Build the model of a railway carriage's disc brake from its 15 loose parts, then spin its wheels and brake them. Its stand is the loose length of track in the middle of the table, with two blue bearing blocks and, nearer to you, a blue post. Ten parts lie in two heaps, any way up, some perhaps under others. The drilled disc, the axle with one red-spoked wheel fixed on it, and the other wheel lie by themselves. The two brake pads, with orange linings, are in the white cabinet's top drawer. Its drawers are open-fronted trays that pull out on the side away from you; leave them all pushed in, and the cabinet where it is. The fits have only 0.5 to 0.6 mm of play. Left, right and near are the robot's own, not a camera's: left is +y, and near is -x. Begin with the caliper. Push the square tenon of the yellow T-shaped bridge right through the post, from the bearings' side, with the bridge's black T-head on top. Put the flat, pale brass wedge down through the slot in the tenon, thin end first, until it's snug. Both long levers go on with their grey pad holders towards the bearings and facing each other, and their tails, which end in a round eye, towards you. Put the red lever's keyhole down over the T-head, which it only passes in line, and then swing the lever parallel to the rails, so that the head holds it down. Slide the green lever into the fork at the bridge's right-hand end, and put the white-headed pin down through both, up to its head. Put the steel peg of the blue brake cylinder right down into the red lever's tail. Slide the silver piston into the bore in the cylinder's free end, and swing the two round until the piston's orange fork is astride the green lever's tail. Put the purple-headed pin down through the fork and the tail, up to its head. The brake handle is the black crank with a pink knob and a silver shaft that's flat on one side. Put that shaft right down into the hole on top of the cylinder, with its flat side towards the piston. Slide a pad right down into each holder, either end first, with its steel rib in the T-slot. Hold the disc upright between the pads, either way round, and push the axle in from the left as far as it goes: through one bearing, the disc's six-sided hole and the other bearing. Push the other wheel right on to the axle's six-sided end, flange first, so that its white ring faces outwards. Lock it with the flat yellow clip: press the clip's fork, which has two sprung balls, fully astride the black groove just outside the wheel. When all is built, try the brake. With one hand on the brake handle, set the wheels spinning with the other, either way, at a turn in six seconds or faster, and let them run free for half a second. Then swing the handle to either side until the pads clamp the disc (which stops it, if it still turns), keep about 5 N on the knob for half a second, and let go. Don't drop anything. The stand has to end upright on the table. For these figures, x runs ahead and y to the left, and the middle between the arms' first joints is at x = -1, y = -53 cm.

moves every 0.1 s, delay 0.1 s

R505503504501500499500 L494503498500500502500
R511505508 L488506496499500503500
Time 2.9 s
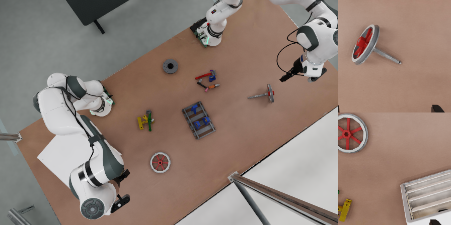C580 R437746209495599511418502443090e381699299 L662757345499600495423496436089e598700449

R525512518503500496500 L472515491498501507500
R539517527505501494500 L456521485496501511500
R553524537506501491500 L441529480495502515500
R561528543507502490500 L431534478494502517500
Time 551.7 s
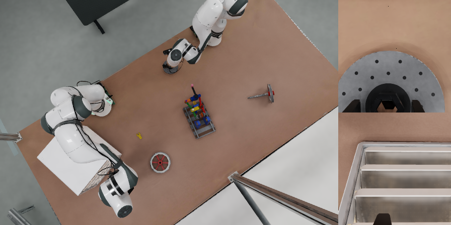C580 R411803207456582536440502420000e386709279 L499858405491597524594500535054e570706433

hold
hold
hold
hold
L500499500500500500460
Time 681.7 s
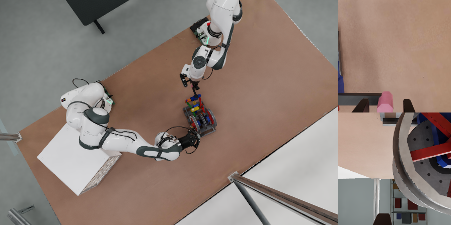C580 R555819268587531538460500591000e408730266 L539828355500600499463501593037e578699449

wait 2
L500500500500500500462
L500500500500500500462
L500500500500500500464
L500500500500500500481
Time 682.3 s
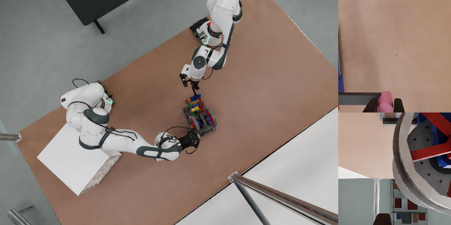C580 R555819268587531538460500591000e408730266 L539828355500600499463501593016e578699449

L500500500500500500484
L500500500500500500484
L500500500500500500484
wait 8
R499501504
R497501508
R493502518
R489502527
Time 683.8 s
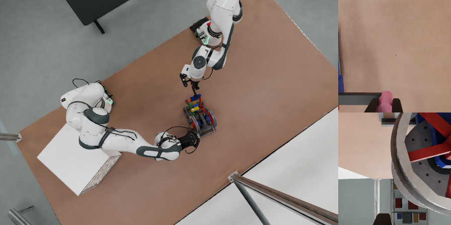C580 R555819269587531538460499592000e408729267 L539828355500600499463501593016e578699449

R483501541
R479501549
R474500556
R471500559
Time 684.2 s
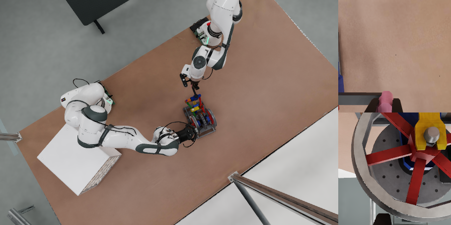C580 R551819281588529538461499592000e407726269 L539828355500600499463501593016e578699449

R465502560498498502500
R461504560498498503500
R460503548498498502500e486471527
R462497537e484471529
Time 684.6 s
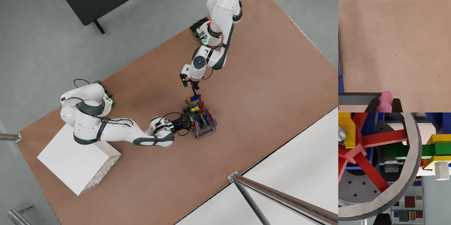C580 R539821301587531538460498592000e403718275 L539828355500600499463501593016e578699449

R470490523
R476486513
R486486506
R494487504
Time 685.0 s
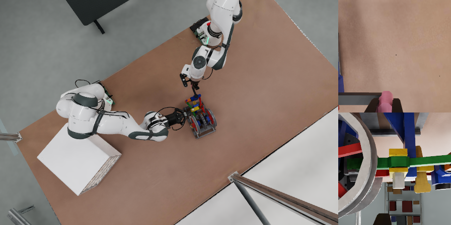C580 R531821304586533538460499592000e400713280 L539828355500600499463501593016e578699449

R501489504
R504489505
R505489505
R506489505
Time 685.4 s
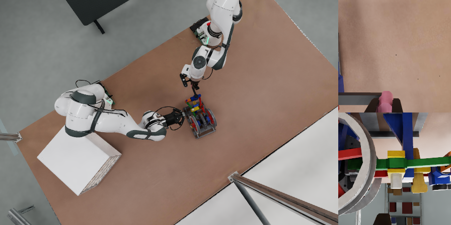C580 R531821304586533538460500592000e399712281 L539828355500600499463501593016e578699449

R505491504
R504493502
R503496500
R502497498
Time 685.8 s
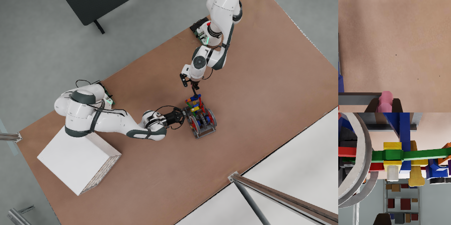C580 R532819306587531539459500591000e399712281 L539828355500600499463501593016e578699449

R502499498
R501499498
hold
hold
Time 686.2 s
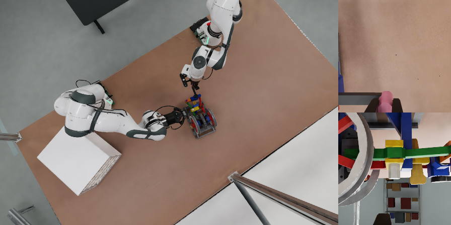C580 R532818305587531539459500591000e399712281 L539828355500600499463501593016e578699449

hold
hold
hold
hold
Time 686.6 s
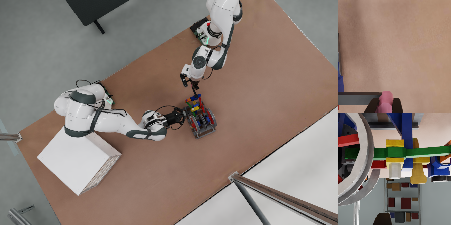C580 R532818305587531539459500591000e399712281 L539828355500600499463501593016e578699449

hold
hold
hold
hold
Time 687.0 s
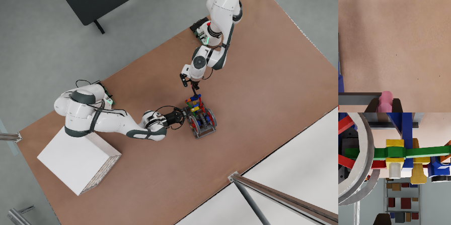C580 R532818305587531539459500591000e399712281 L539828355500600499463501593016e578699449

hold
hold
hold
hold
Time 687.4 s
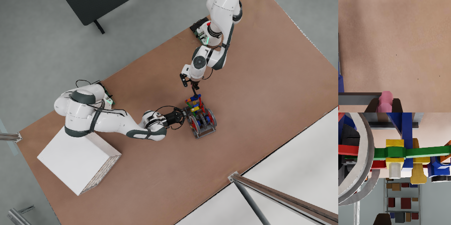C580 R532818305587531539459500591000e399712281 L539828355500600499463501593016e578699449

hold
hold
L502500501500504500490
L505500501500507500490
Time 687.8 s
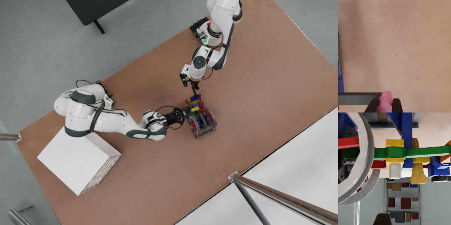C580 R532818305587531539459500591000e399712281 L539829355500600499464501593016e579699449

L510500502500514500490
L514500502500520500490
L519499502500527500490
L523499501500532500490
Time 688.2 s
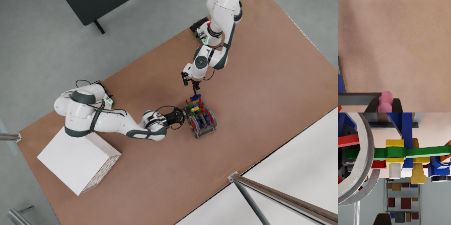C580 R532818305587531539459500591000e399712281 L543828356500600500481500598016e580698450

L525499499500535500490
L526500497499537499490
L526500494499537499490
L525500492499537499490
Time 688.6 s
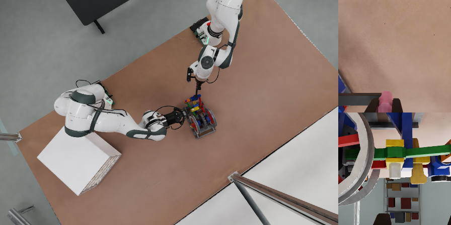C580 R532818305587531539459500591000e399712281 L551828355500600500523500597016e583698452

L522500490499534499490
L520500490499531499490
L514500491499524499490
L510500492499519499490
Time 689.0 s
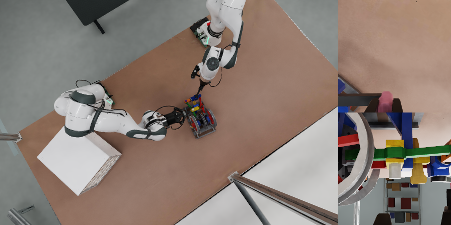C580 R532818305587531539459500591000e399712281 L557828353500600500550500587016e584698452

L507500494499512499490
L505500494500507499490
L504500495500505499490
L504500495500504499490
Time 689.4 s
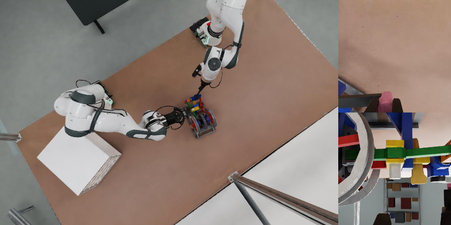C580 R532818305587531539459500591000e399712281 L557828353500600500555500584016e584698451

L504500495500503499490
L504500495500503499490
L503500496
L503500496
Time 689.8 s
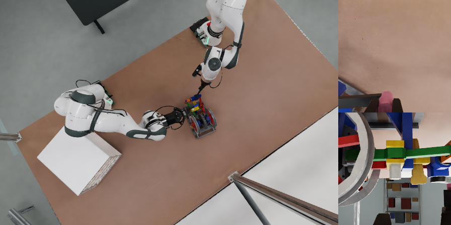C580 R532818305587531539459500591000e399712281 L558828353500600500557500582016e584698451

L503500496
L502501496
L502501496
L502501496500501499490
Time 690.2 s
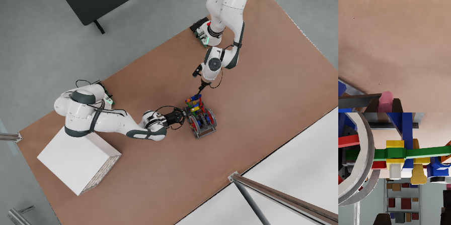C580 R532818305587531539459500591000e399712281 L558828353500600500557500582016e584698451

L501501496
L501501497499502499490
L501501497499503499490
L500502497
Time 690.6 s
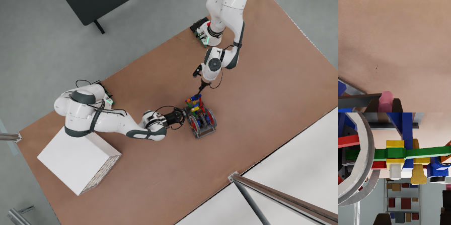C580 R532818305587531539459500591000e399712281 L558828353500600500558500581016e584698451

L500502497
L500502498
L499502498
L499502498
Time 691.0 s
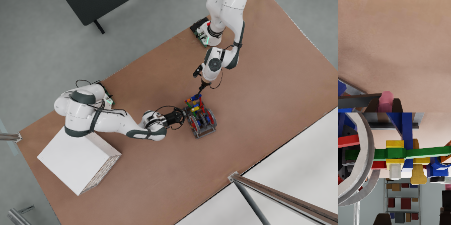C580 R532818305587531539459500591000e399712281 L558828352500600500560500580016e584698451

L499502498
L499502498
L499501498
L499501498
L500502498
L500502498
L499502498
L499502498
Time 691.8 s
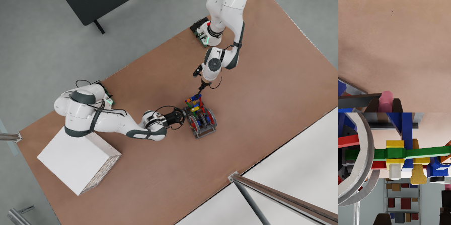C580 R532818305587531539459500591000e399712281 L558828352501600500561500580016e584698451

L499501498
L499501498
L499501498
L499501498
L499501498
L499501498
L499501498
L499501498
L499501498
L499501498
L499501498
R497499499 L499501498500499500528
R494498498 L499501498500499500528
R488497493 L499501498500499501528
R481495488 L500501501500499500517
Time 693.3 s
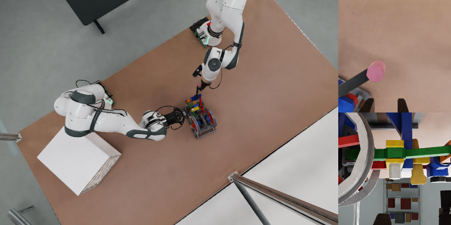C580 R531818304587531539459500591000e398711282 L558828351501600499561500579042e583698451

R476497479 L500498503
R473497473 L500494505
R474501467 L499486504
R477504464 L500479505
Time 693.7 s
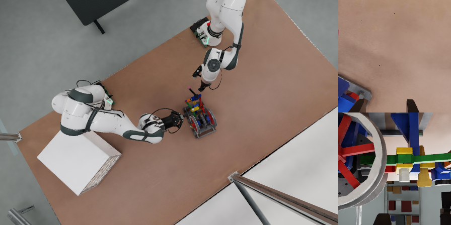C580 R525819295586533538459501591000e394710282 L558828350502600498561500579044e583698450

R481506465 L500467507
R485507468 L500457509
R490505478 L500449512501498502500
R494504486502500498500 L499446513501497502500
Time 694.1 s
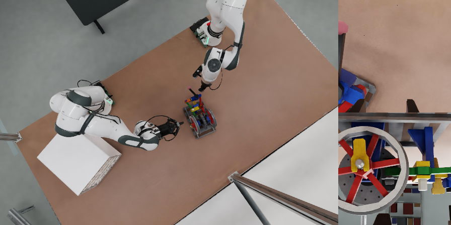C580 R521821284586534537460501592000e392710281 L558821348502600499562500579044e584698452

R498501495503499497500 L500454515501497502500
R500500500503499497500 L500463515501497501500
R501499501503499497500 L500476515
R502499501503500497500 L500486514
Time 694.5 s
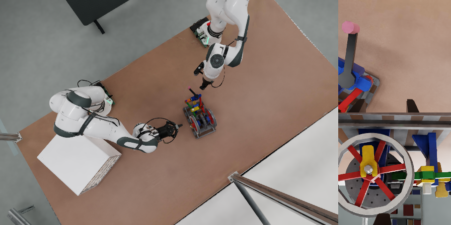C580 R520822283586534538460501591000e391710280 L558810348501600498562501579044e588697457

R502499501503500497500 L500491514
R502499501503500497500 L501492514
R502499501502500497500 L501492513
R501501501502500498500 L501492513
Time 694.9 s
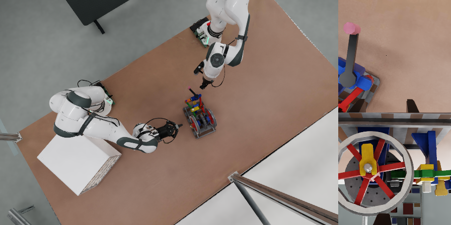C580 R520821283586533538459500591000e391710279 L558810349501600499561500579044e588697458

L500492512
L500494509
R502500501 L500497507
R502499501 L501501505
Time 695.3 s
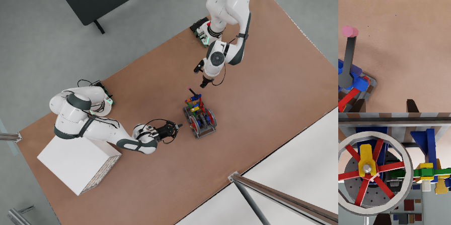C580 R520822283587531539460498592000e391711278 L558808351501600499560500580044e590697460

R502498500 L501503503
R501499499 L501503501
L500502498
L500501497
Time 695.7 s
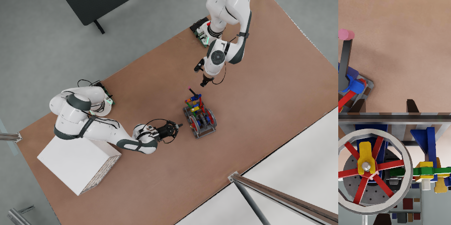C580 R520821283587531539459500591000e391711277 L558808353501600500560499580044e590697461

L500500497
L500500497
L499500497
L499500497
L499501498
hold
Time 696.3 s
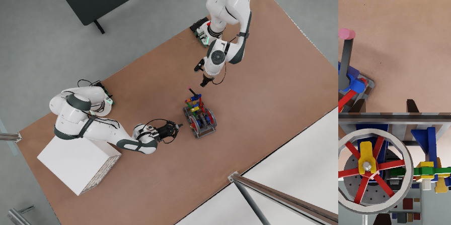C580 R520821283587531539459500591000e391711277 L558808352501600499560500580044e590697461

hold
hold
hold
R500500501500500500540 L500501499500500500540
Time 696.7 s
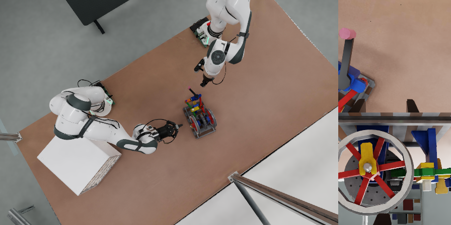C580 R520821283587531539459500591000e391711277 L558808352501600499560500580044e590697461

R500499501500500500540 L500501499500500500540
R500499501500500500540 L500501499500500500540
R500499501500500500540 L500501499500500500530
R500499501500500500540 L500501500500500500517
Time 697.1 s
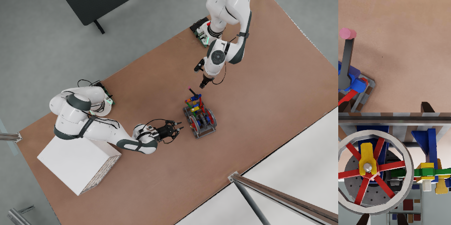C580 R520821283587531539459500591043e391711277 L558808352501600499560500580085e590697461

R500499501500500500540
R500500501500500500533
R500500500500500500520
R500500500500500500507
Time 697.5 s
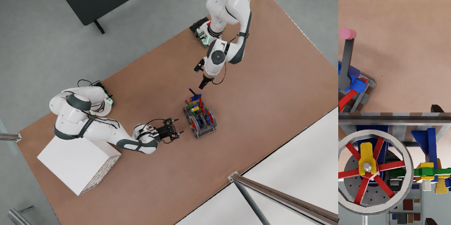C580 R520821283587531539459500591090e391711277 L558808352501600499560500580089e590697461

hold
hold
hold
hold
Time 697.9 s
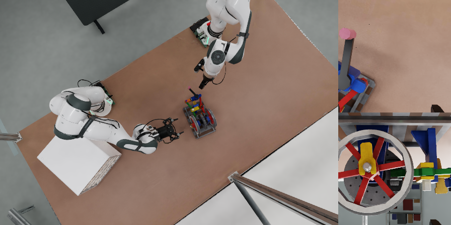C580 R520821283587531539459500591090e391711277 L558808352501600499560500580089e590697461

hold
hold
hold
hold
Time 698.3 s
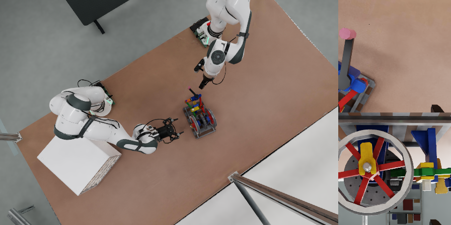C580 R520821283587531539459500591090e391711277 L558808352501600499560500580089e590697461

hold
hold
hold
hold
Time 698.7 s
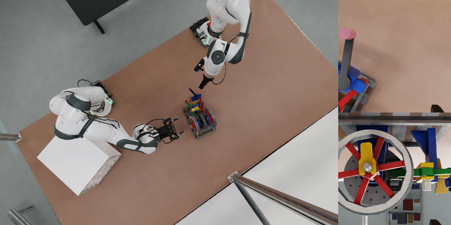C580 R520821283587531539459500591090e391711277 L558808352501600499560500580089e590697461

done
